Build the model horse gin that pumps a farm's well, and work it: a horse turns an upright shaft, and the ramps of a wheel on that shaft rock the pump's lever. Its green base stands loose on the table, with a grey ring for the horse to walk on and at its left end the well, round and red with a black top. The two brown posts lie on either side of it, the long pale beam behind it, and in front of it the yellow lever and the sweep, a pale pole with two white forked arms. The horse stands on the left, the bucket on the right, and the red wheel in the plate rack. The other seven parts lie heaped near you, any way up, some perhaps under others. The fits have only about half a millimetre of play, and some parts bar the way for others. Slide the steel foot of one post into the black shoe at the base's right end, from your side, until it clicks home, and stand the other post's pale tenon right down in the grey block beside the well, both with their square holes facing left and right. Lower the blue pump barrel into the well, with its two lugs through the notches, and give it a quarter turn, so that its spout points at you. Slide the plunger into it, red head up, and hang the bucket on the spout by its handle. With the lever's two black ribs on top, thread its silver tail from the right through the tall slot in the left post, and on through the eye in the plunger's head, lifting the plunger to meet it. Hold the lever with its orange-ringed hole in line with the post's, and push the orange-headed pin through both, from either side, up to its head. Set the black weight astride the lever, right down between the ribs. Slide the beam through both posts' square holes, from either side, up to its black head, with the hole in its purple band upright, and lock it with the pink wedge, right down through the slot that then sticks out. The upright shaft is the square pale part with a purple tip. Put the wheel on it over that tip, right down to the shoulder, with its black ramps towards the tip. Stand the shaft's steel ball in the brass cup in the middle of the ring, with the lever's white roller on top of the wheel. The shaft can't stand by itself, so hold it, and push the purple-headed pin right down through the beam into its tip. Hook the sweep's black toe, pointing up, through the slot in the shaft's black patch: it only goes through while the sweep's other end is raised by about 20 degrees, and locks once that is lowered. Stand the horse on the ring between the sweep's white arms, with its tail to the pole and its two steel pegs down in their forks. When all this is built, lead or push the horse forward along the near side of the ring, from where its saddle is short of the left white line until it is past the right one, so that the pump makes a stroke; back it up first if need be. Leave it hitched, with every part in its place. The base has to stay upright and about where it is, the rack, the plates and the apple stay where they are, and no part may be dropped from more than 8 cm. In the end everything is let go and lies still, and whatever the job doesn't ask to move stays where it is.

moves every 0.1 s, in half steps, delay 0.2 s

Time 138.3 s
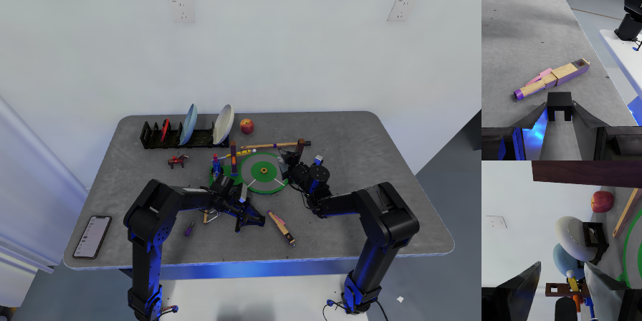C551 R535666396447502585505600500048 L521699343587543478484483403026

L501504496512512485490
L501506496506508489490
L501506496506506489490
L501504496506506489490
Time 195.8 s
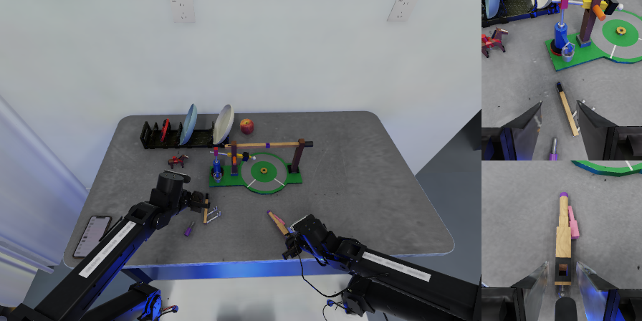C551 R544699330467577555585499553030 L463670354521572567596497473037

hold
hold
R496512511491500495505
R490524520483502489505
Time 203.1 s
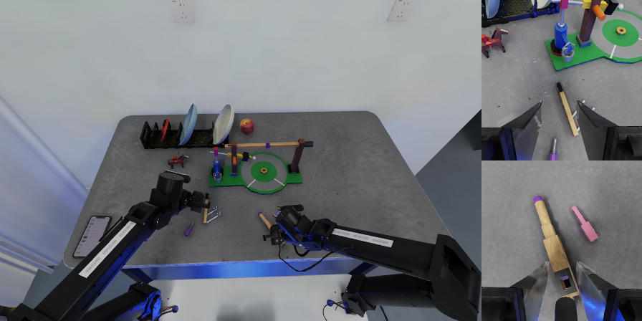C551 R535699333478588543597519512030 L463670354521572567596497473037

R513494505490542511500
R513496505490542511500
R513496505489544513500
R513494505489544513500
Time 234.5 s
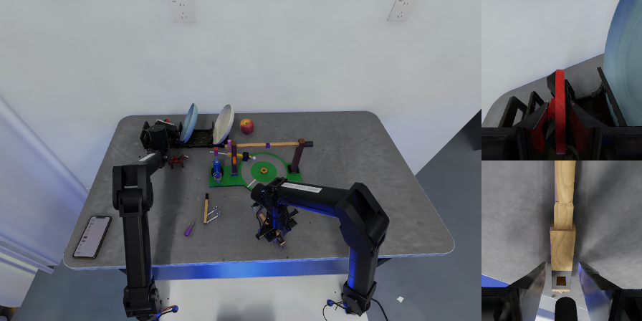C551 R536707329513597480585500553035 L418686449483532593591542502022

R499504497
hold
hold
hold
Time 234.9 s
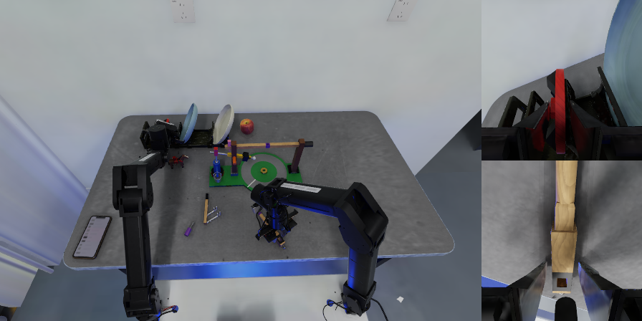C551 R536708329513597479584500554035 L418686449483532593591542502022

hold
R500500500501500498466 L502500501500502500478
R500500500499500497466 L502500501501502498478
R500498500500500500480 L500500500500500500490
R502498501500500500482 L500500500502500501491
R502500501500500500481 L500500500502500501490
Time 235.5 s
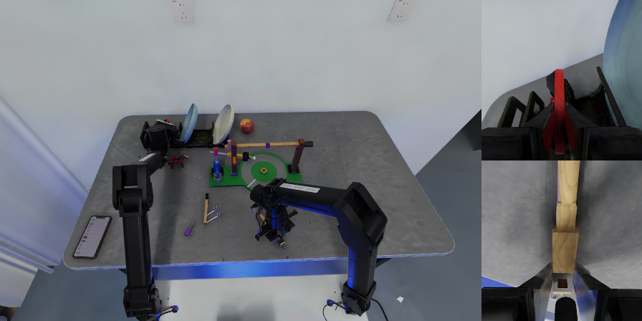C551 R535708328513597479584500554020 L418686449483532593591542501010

R502500501500500500481
R501474503 L505480493
R501450503501500503490 L507460486
R499450508508494512490 L512442468
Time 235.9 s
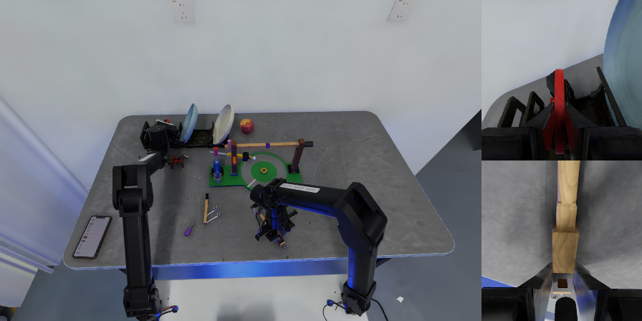C551 R536707329514597479584500554020 L418686448483532593591542501010

R498466510514490520490 L516428457
R497484509511492517490 L512446468
R493492514512490519490 L509456463
R492494516515488523490 L509460448
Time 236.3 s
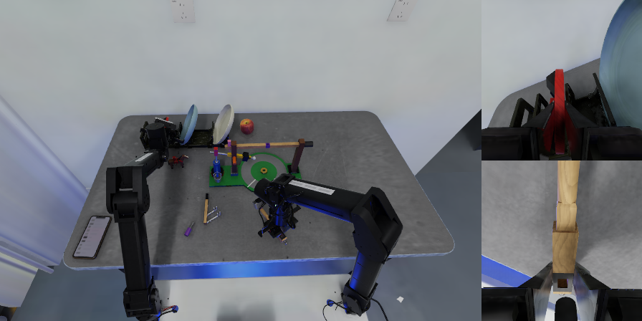C551 R536700330506599486582503557020 L420676442484532593591542501010

R492492516515488523490 L511450448
R487492517515488523490 L523450449509506503490
R487492517516488525490 L532462443512512507490
R489490519516490525490 L537464446514516507490
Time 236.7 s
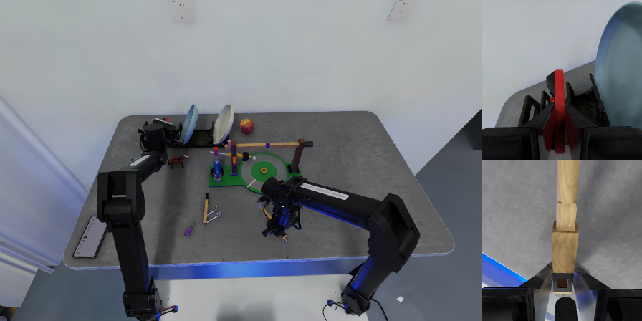C551 R535699332495600494578508562020 L423671432485532593591543500010

R488490521516488525490 L546458451518522509490
R486490520518486526490 L551458449521524512490
R487488519517488523490 L546464455519524511490
R484486520518488526490 L548462456521524512490
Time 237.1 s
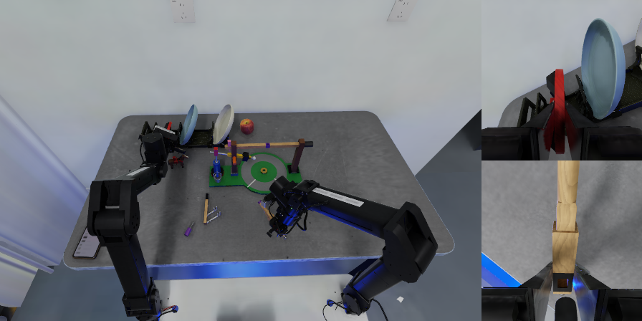C551 R535698334481598502572513568020 L431668421495526597588547492010

R486488520519486528490 L552460453523526513490
R487488519516488525490 L547464460522524510490
R484484520518486526490 L549462460522524510490
R483484522521486529490 L553462454521526512490
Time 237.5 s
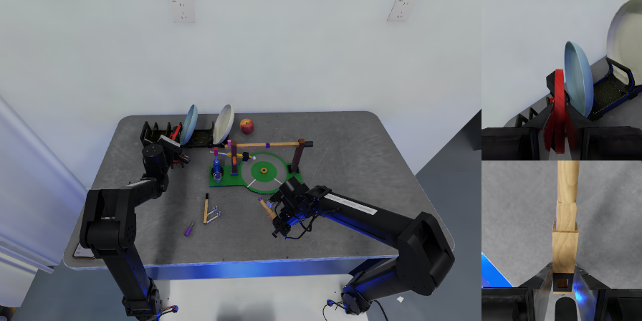C551 R534697337467594509566516573020 L440664412509516598582554483010

R485484518519488524490 L548464462519522511490
R484482520519486524490 L548464462519524511490
R485482522521486529490 L552466457521526512490
R487484519519488524490 L545468465518524509490
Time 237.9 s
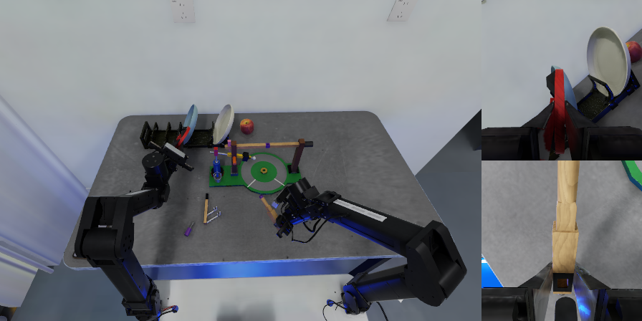C551 R533696339454588516559517579020 L448661404523508597576561477010

R484480520520486527490 L547466464520524510490
R483478522521484529490 L553468456521526512490
R485480518519486524490 L543472465517522511490
R485478518521486525490 L545470465519524511490
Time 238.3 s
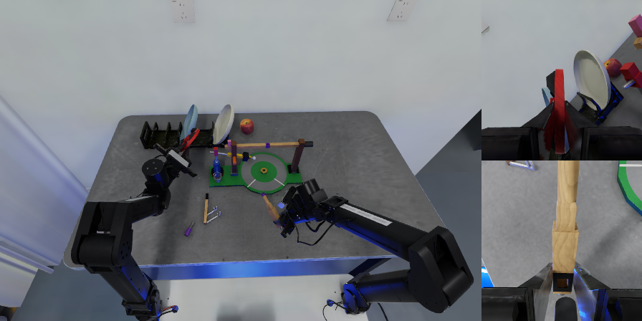C551 R533695342441578520551517584020 L458657397538500592567568472010

R487478519523486530490 L554470458521526512490
R487480517519488524490 L545474465518522509490
R485476518523486525490 L547474466518524509490
R487476519523484530490 L551474459521526512490
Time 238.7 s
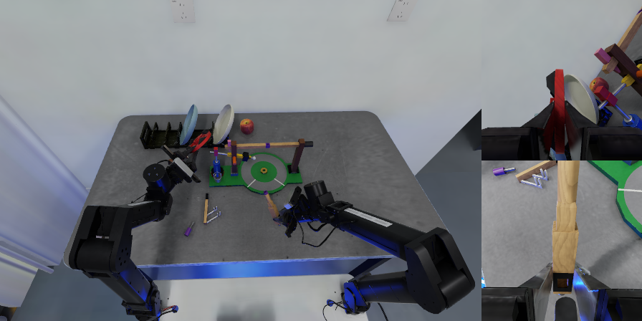C551 R531693344430567523544516588020 L467653390553494585558576469010

R488480515519486524490 L542478467515522510490
R488476515521486525490 L545476465517522511490
R489476517523484530490 L552478462519526511490
R491480514520488522490 L542480467516522508490
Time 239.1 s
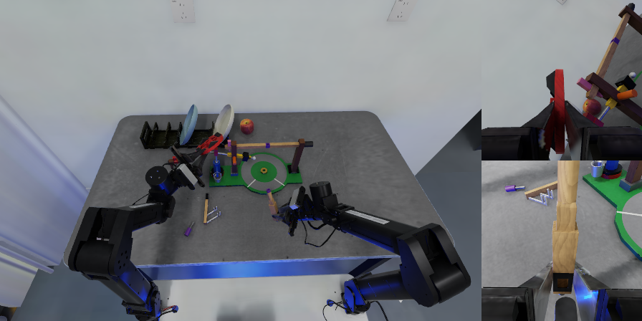C551 R530692347420555524536513592020 L474651385564491576548582469010

R489476513523486525490 L543482465518522509490
R490476515526484529490 L551480459519526511490
R491478512520488522490 L542484467515522510490
R491474512520488522490 L542484467515522510490
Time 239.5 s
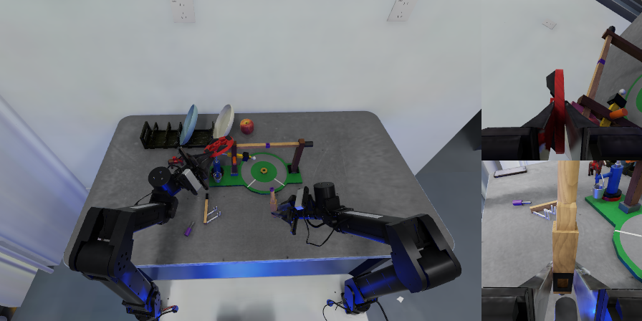C551 R529691349411540523528508596020 L484649378577488563538588470010

R494478511521488525490 L551484461519524511490
R495482507516490519490 L542488468515520510490
R495482502511494510490 L542490467515522510490
R497486501507496505490 L551488461517524511490
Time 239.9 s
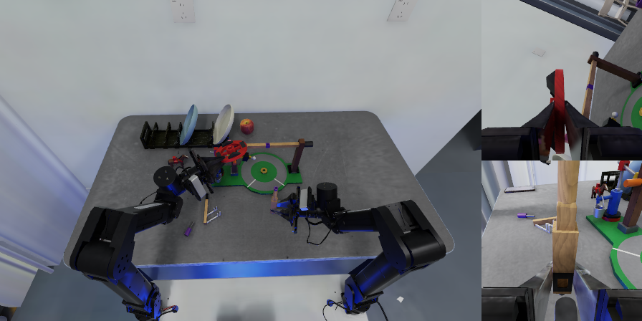C551 R529689351406527521522501598020 L493647371587488548527593474010

R498492499 L543490465514520509490
R498494499 L543494465514520509490
R498492499 L549494460517524511490
R498494499 L543496465514522509490
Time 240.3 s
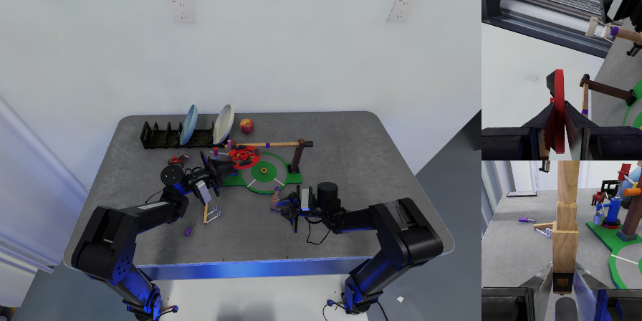C551 R528688351406526520521500598020 L501646365593490536519596479010

R500496500 L542500462514522509490
L550502457517524511490
L544500461514520509490
L539502463514518509490
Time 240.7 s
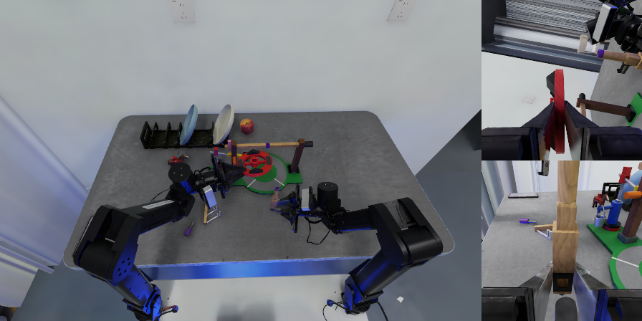C551 R528687351405525520521500598020 L510647357598493519510599487010

L538502465512518509490
L537502463512518509490
L528502470510514508490
L518510479507510505490
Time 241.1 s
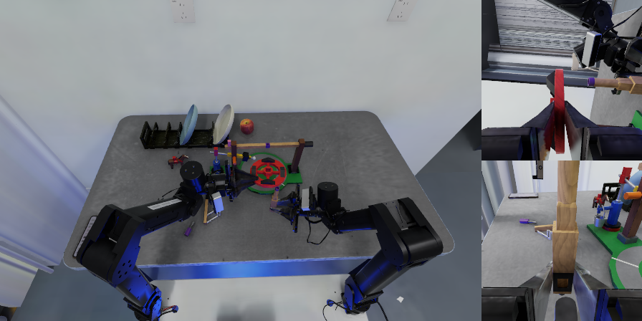C551 R528687351405525520520500598020 L518648351600497506503600494010

L514512486506506502490
L510512489504504501490
L509510488504504501490
L506508489504504501490
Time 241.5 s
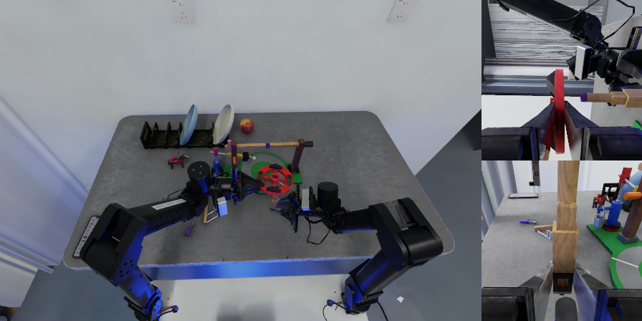C551 R528687351405525520521499598020 L521651348600500501500600497010

L506508489
L506508489504504501490
L505508491
L504504495
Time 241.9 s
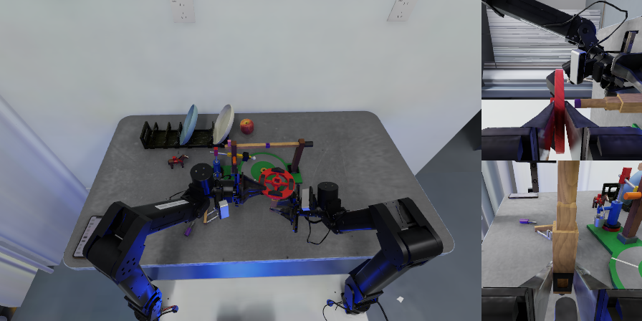C551 R528687351405525520521499598020 L522653346600501499499600499010

L501498496
L500496496
L500496496
L499496497
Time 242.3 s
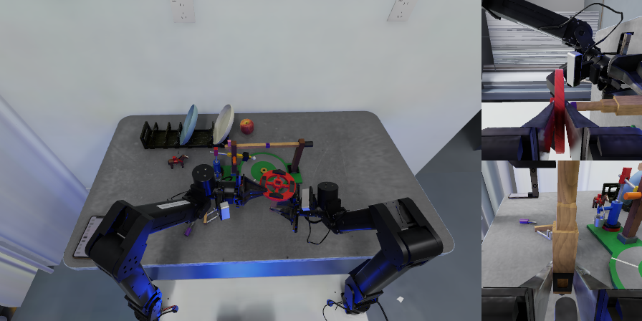C551 R528687351405525520521499598020 L523654346600501498499600499010

L501494498
L501496498
hold
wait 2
L502506501
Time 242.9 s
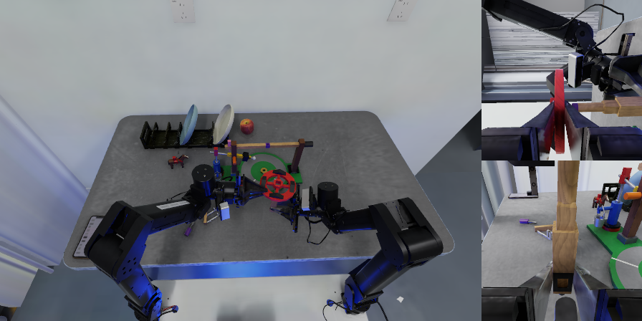C551 R528687351405525520521499598020 L523653345600501498499600500010

L504512501497500501490
L504514501
L502508501
hold
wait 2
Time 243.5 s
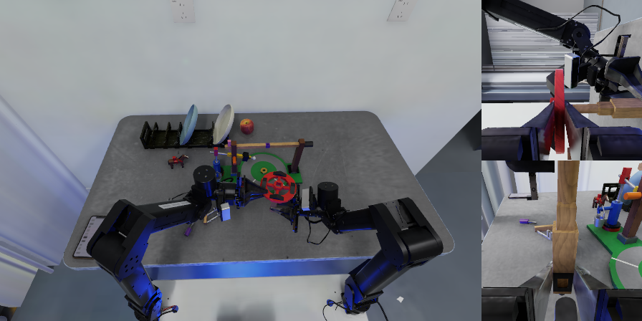C551 R528687351405525520521499598020 L523655345600502497498600499010

L499504502
L499506504
L499504504
hold
hold
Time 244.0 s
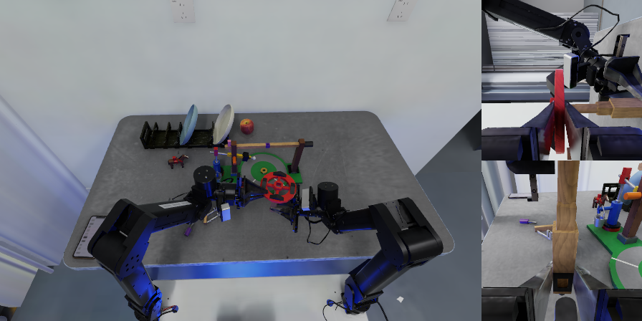C551 R528687351405525520521499598020 L523656345600502497498600499010

hold
L500504500
L500506500
L500508500
L499508502
L499510502
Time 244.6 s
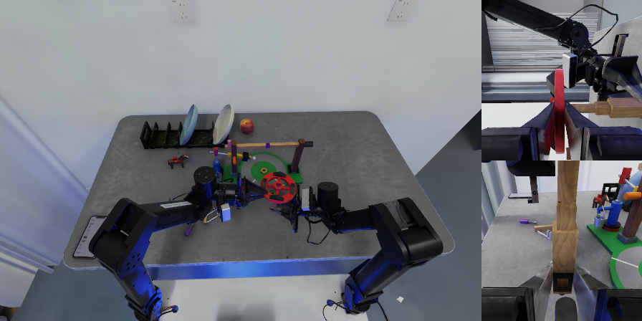C551 R528687351405525520521499598020 L523657346600501497499600499010

L500510500
L500506500
hold
hold
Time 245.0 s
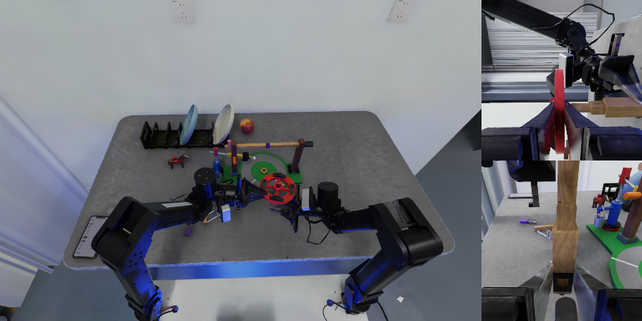C551 R528687351405525520521499598020 L523658346600501498499600499010

hold
L500512500
L500524500
L500530500
L498528499
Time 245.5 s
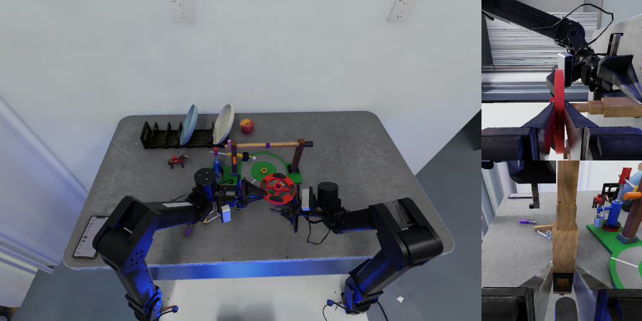C551 R528687351405525520521499598020 L523660346600502498498600498010

L498528499
L500528500
L500526500
L501522498
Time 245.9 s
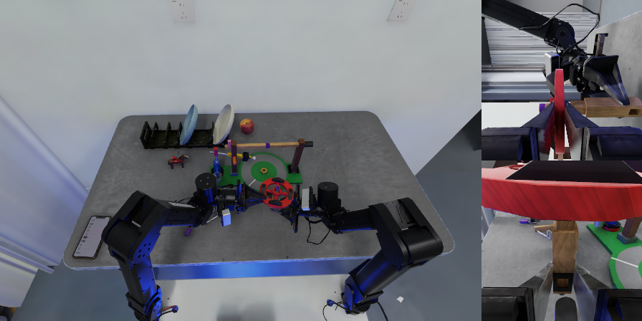C551 R528687351405525520521500598020 L523666346600502498498600498010

L499518497
L498510499
L500510500
L500512500
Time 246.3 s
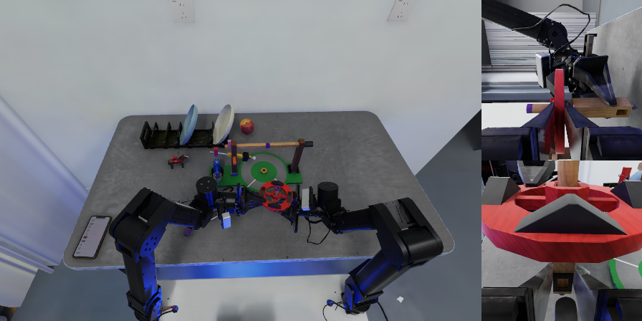C551 R528687351405525520521500598020 L523670346600502498498600499010

L500516500
L500516500
L498510499
L498506499
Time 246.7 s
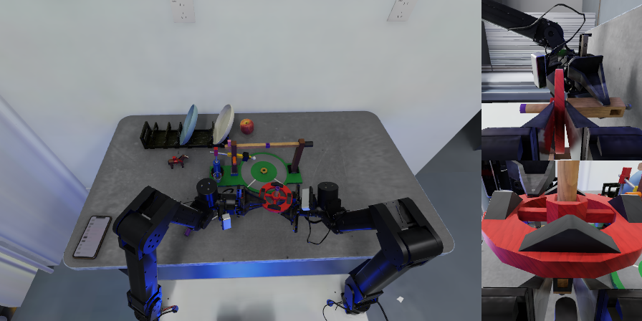C551 R528687351405525520521500598020 L523672346600501497499600499010

hold
hold
L500502500500500500516
L500502500500500500516
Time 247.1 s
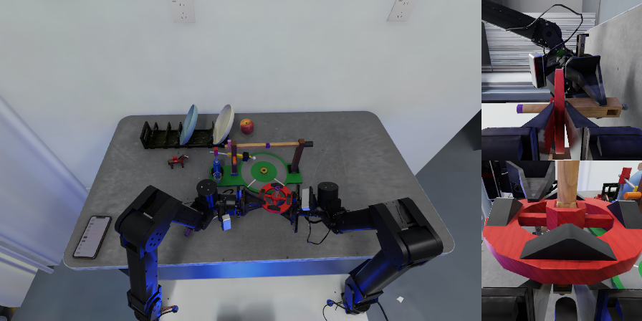C551 R528687351405525520521500598020 L523672346600501497499600499010

L500502500498500499513
hold
hold
hold
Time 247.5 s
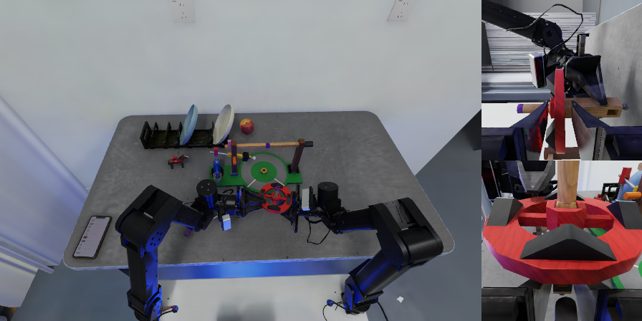C551 R528687351405525520521500598020 L523673346600501497499600499025

hold
L472500500
L444500501
L437500496489490500500
L446502491479482499500
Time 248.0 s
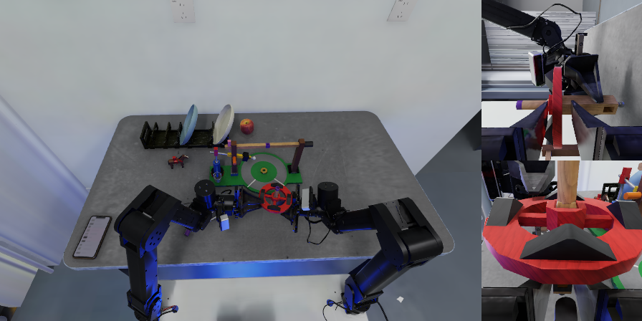C551 R528687351405525520521500598020 L518673346600501499499600498025

L457504488473476498500
L463504495471472498500
L467506496469470497500
L467506496468470499500
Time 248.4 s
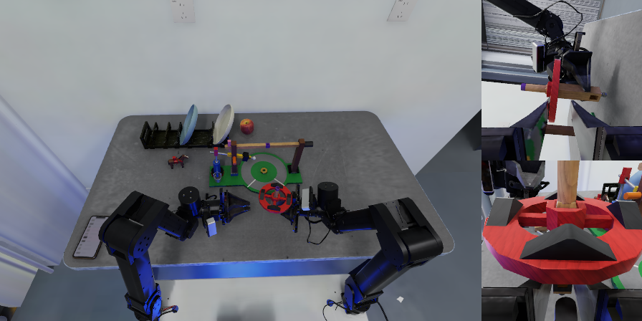C551 R528687351405525520521500598020 L509674344599502512500598482025

L465506496468470499500
L465508496467470498500
L465512496467470498500
L465512496467470498500
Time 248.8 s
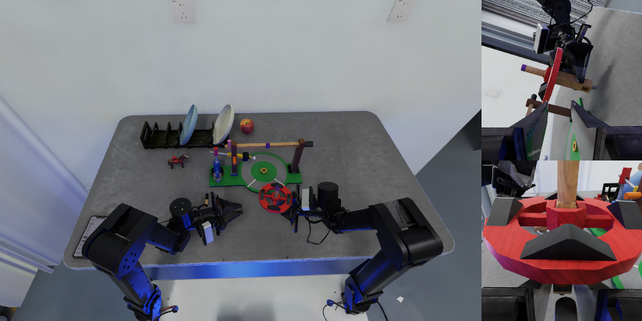C551 R528687351405525520521500598020 L502676342595506530506593463025

L464510493468470499500
L464512493467470498500
L466514494467470498500
L466514494467470498500
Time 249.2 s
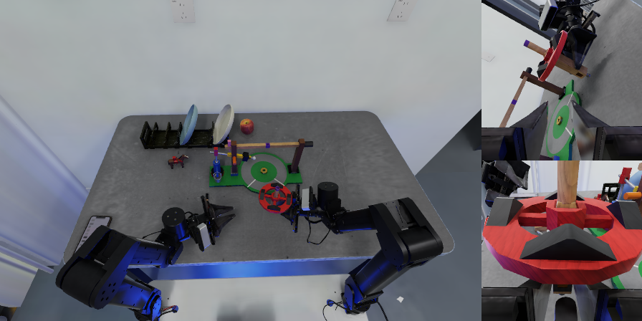C551 R528687351405525520521500598020 L496677340588513546515584448025

L464514493467470498500
L462514492467470498500
L463516491466472500500
L466518489466472500500
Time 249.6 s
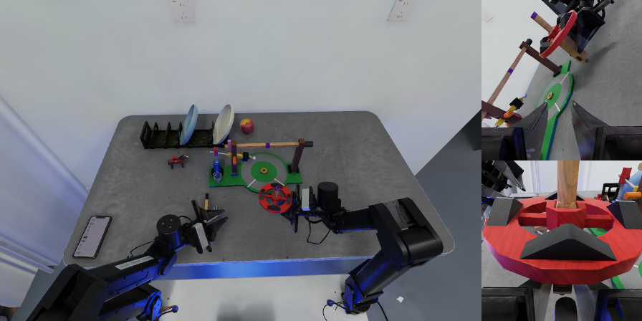C551 R528687351405525520521500598020 L489678339578522559528572436025

L466518489466470500500
L464512493467470498500
L462508492467470498500
L463508491468470499500
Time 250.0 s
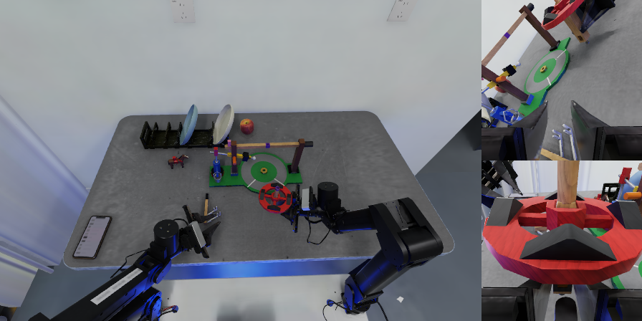C551 R528687351405525520521500598020 L482682337566536566540557428025

L464508489469470497500
L464508489469470497500
L464504489469470497500
L466504489471472498500
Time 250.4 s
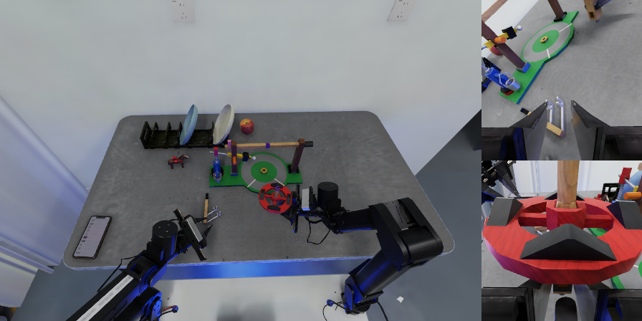C551 R528687351405525520521500598020 L475684335553550568555541427025

L466504489471472498500
L464502489471470498500
L464500489471470498500
L464504489471470498500
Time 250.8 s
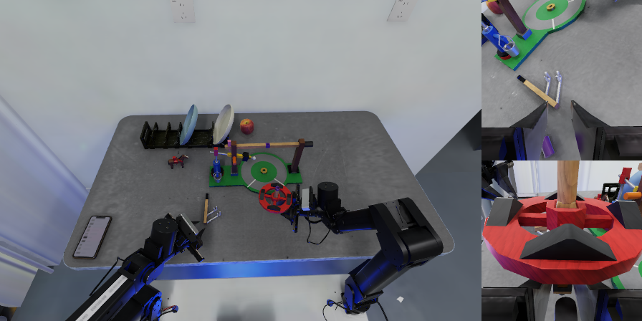C551 R528687351405525520521500598020 L468686333541564565568526431025

L466504489471472498500
L466504489471472498500
L466502489473472498500
L466502488473472498500
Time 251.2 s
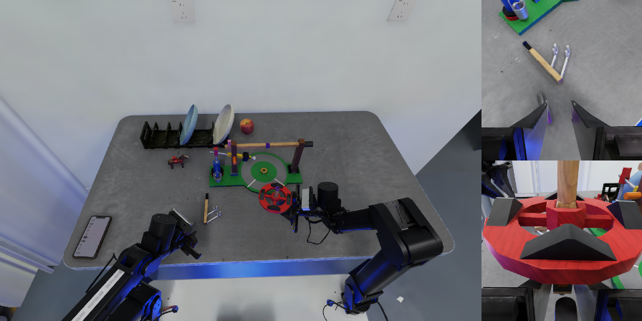C551 R528687351405525520521500598020 L461689330530577557580513442025

L467504490473472498500
L467506490473472498500
L482510498482482498500
L495514507492492497500
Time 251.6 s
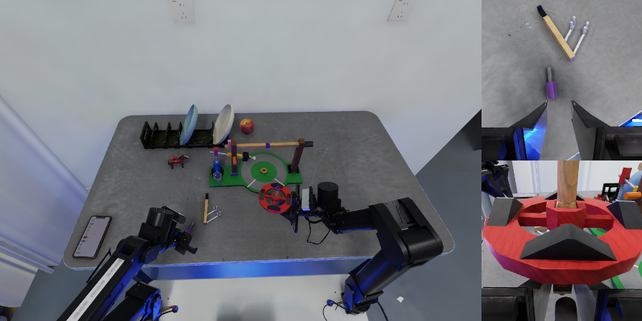C551 R528687351405525520521500598020 L454691328519587545590503457025

L504512512500496496500
L505508515
L506506513503500497500
L506506513503500499500
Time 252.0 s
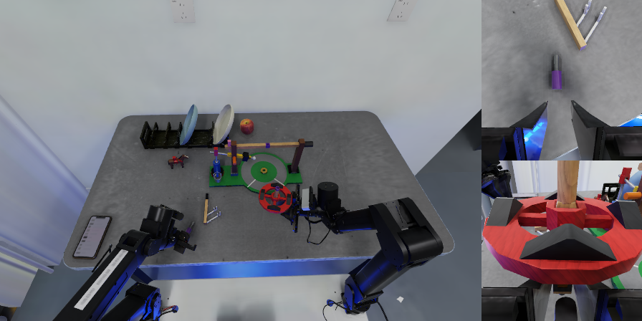C551 R528687351405525520521500598020 L453695328517589541593500462025

L506506513
L503506514503500499500
L502502511
L503496510
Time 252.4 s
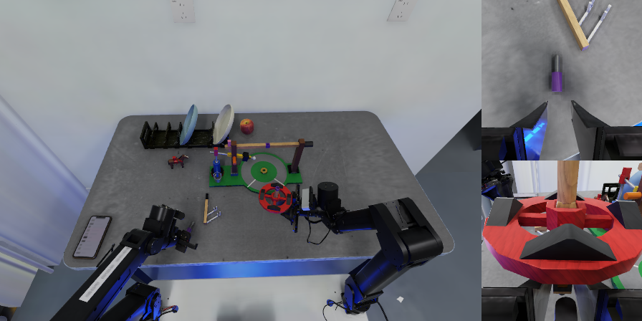C551 R528687351405525520521500598020 L453697329517590540593499463025

L504494508
L504494508
L504492508
L504492506
